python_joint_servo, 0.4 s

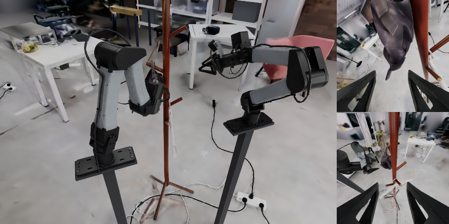R joints -1 45 27 -16 -46 -25, 246 -194 1198, 60 71 -38, 76 -65 -1, 60. L joints -56 110 27 53 -45 11, 302 66 1049, 93 -13 -35, -30 -81 -50, 67. Camera -548 276 1620, 75 -28 -60, -35 -94 0
right.servo_j([-0.022, 0.778, 0.479, -0.278, -0.805, -0.432])
right.gripper.move(0.060)
left.servo_j([-0.986, 1.922, 0.478, 0.929, -0.783, 0.185])
left.gripper.move(0.067)

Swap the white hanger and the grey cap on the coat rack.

left.servo_j([-1.016, 1.820, 0.411, 0.883, -0.822, 0.144])
left.gripper.move(0.068)
